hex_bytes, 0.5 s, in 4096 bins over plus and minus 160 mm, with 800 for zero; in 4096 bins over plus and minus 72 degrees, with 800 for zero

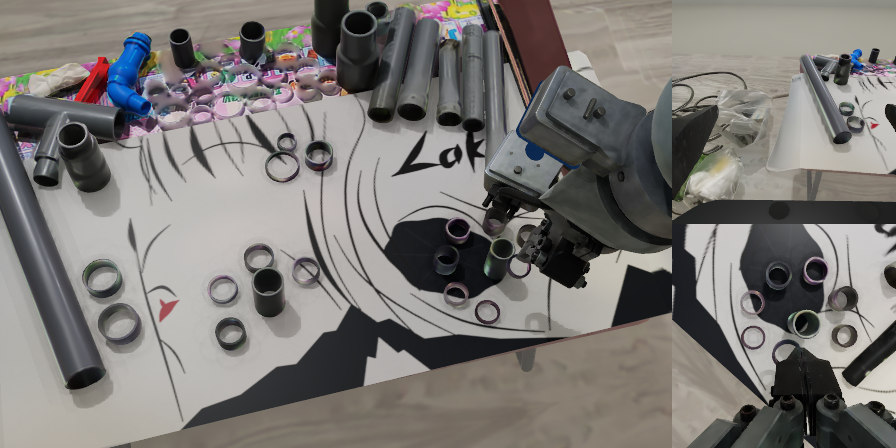R 155 636 319, -17 95 24, 48 -13 87, 2. L -247 489 64, -29 30 91, 95 -2 31, 101. Camera 705, 0 88 48, 100 0 0

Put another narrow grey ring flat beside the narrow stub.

6B4792A3D86B79E835FFF800800800800800800000
